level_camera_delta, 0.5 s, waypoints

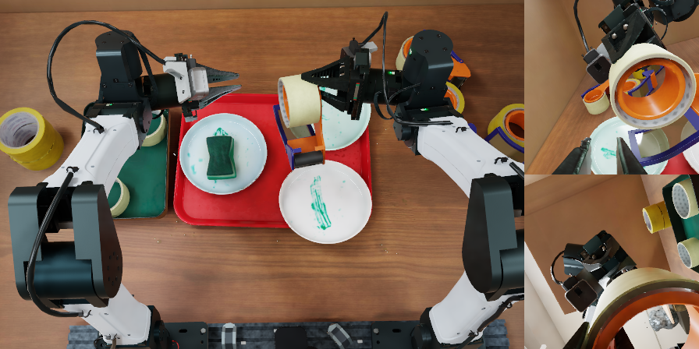R 69 637 384, -99 5 13, 0 93 -36, 16. L -59 641 385, 98 9 19, 15 33 -93, 16. Camera 890, -1 94 33, 100 2 0

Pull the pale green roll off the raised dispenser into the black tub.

R500499503498503501484 L500502500499500500499
